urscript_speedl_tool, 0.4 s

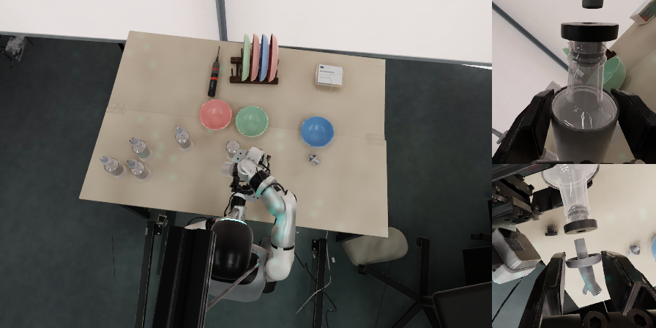R 56 1184 332, 15 99 0, 46 -7 89, 33. L 0 1240 361, 20 -12 97, 65 76 -4, 53. Camera 1367, 0 96 29, 100 0 0

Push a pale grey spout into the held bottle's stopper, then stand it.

speedl(in_tool([0.004, 0.003, 0.000, -0.02, 0.00, 0.02]), a=5) # right
rq_move(188) # right
speedl(in_tool([0.000, 0.000, 0.000, 0.00, 0.00, 0.00]), a=5) # left
rq_move(123) # left
